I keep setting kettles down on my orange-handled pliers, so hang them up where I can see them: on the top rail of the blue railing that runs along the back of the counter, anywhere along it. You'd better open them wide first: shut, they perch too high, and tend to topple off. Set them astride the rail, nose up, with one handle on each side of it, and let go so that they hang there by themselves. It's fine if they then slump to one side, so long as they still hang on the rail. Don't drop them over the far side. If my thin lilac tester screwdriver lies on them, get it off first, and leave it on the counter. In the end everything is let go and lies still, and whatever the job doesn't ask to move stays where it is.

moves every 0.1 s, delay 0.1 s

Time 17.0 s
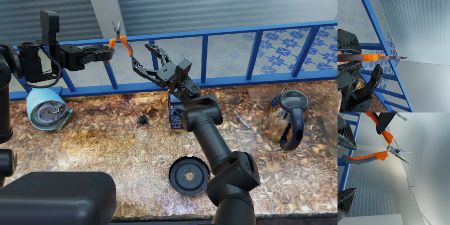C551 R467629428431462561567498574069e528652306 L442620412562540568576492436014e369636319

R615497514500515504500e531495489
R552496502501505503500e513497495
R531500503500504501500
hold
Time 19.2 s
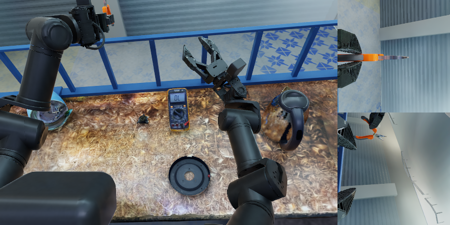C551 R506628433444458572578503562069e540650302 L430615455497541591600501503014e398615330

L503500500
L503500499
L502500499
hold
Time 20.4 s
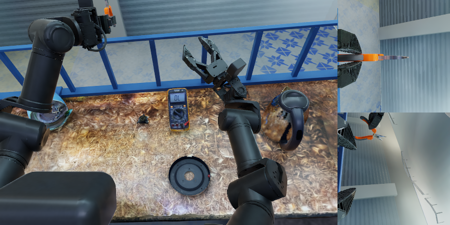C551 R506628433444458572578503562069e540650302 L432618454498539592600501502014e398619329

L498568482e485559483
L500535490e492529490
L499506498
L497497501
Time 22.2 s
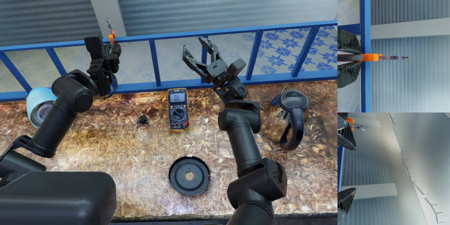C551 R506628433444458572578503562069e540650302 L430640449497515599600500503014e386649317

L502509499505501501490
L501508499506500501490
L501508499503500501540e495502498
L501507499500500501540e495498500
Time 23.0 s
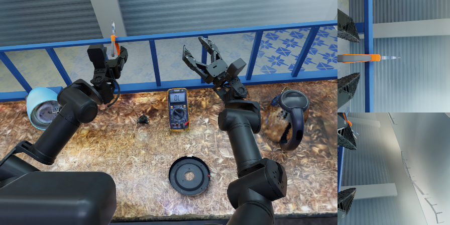C551 R506628433444458572578503562069e540650302 L431642449497506600600500503062e384651315

L499504500499500500505
L500502500
hold
hold
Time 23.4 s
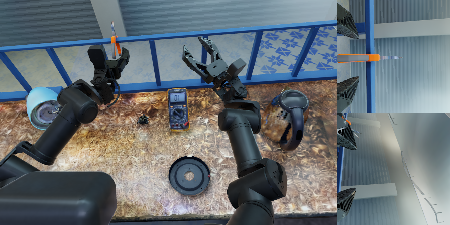C551 R506628433444458572578503562069e540650302 L431643449497507600600501503071e384652315

hold
hold
hold
hold
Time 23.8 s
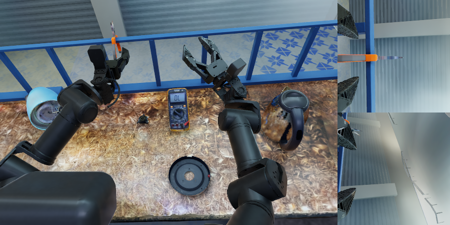C551 R506628433444458572578503562069e540650302 L431643449497507600600501503071e383652315

hold
L500500496e498502498
L501500484e492507493
L502499470e485513486
L503498459e482516481
L504498454e481516480
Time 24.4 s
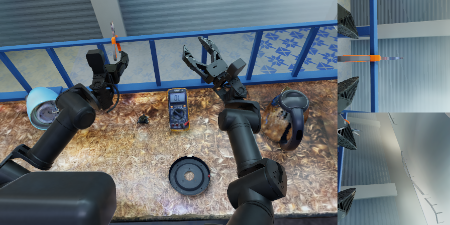C551 R506628433444458572578503562069e540650302 L431643440496507600600501503071e380655312

L504498458e483513482
L503498472e489508487
L501499488e495504494
L500500497
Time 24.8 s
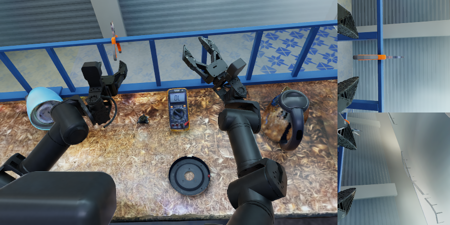C551 R506628433444458572578503562069e540650302 L432642427497507600600501503071e374659306

hold
hold
hold
hold
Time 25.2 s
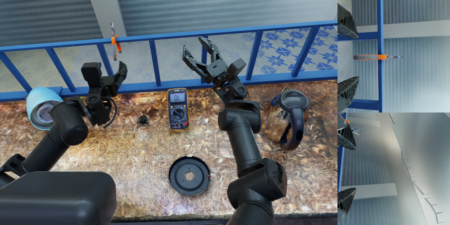C551 R506628433444458572578503562069e540650302 L432642427497507600600501503071e374659305

hold
hold
hold
hold
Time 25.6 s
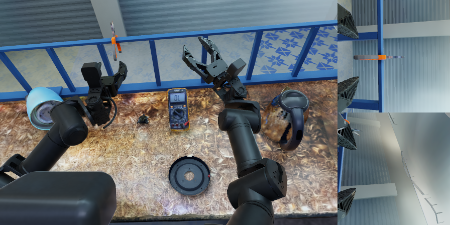C551 R506628433444458572578503562069e540650302 L432642426497507600600501503071e374659305

hold
hold
hold
hold
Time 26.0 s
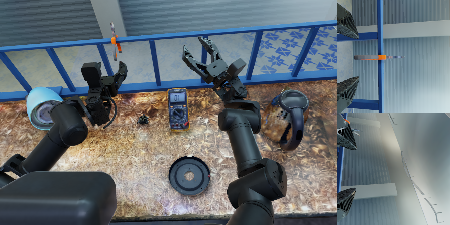C551 R506628433444458572578503562069e540650302 L432642426497507600600501503071e374659305

done
